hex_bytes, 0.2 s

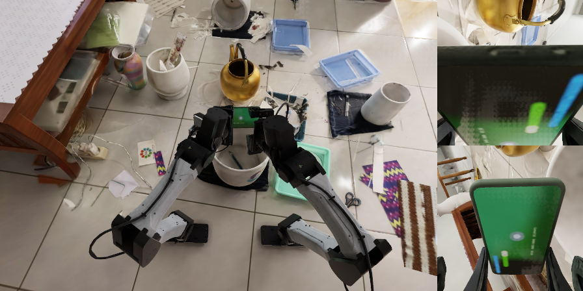R 93 627 417, -33 44 84, -3 88 -48, 97. L 26 658 456, 36 47 80, 1 -87 50, 80. Camera 971, -1 88 47, 100 2 0

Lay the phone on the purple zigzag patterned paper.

7E58058F38087A07EC00D80080080080080080099D
